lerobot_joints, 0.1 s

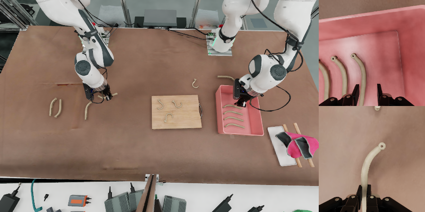R joints 30 18 -6 -132 6 150 87, 472 -312 52, -3 1 -100, -93 -37 2, 12. L joints 4 14 -2 -136 5 150 98, 509 542 71, -1 1 -100, -98 19 1, 35. Camera 839 27 932, -32 0 -95, -1 100 0
{"right_j1.pos": 29.6, "right_j2.pos": 18.0, "right_j3.pos": -5.7, "right_j4.pos": -132.4, "right_j5.pos": 5.9, "right_j6.pos": 149.5, "right_j7.pos": 86.9, "right_grip.pos": 13, "left_j1.pos": 4.3, "left_j2.pos": 13.8, "left_j3.pos": -2.0, "left_j4.pos": -136.5, "left_j5.pos": 4.7, "left_j6.pos": 150.0, "left_j7.pos": 98.1, "left_grip.pos": 40}

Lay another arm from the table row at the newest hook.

{"right_j1.pos": 32.3, "right_j2.pos": 16.5, "right_j3.pos": -3.2, "right_j4.pos": -133.7, "right_j5.pos": 1.6, "right_j6.pos": 150.6, "right_j7.pos": 80.8, "right_grip.pos": 0, "left_j1.pos": 6.5, "left_j2.pos": 19.1, "left_j3.pos": -2.2, "left_j4.pos": -133.4, "left_j5.pos": 4.5, "left_j6.pos": 153.0, "left_j7.pos": 105.2, "left_grip.pos": 40}
